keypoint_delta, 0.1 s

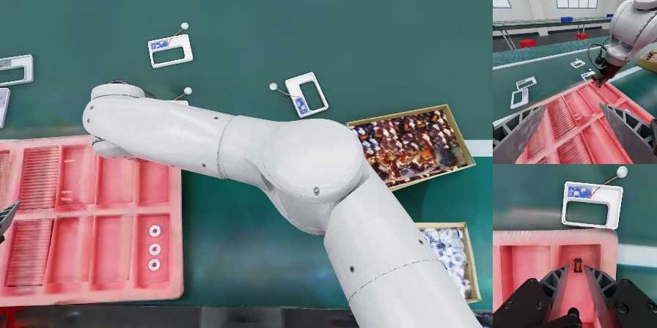R -193 802 277, -1 99 14, 100 0 8, 23. L -399 635 148, 36 56 75, 90 -1 -43, 83. Camera 831, 0 95 30, 100 0 0

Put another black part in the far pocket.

R500487499497500500506500499
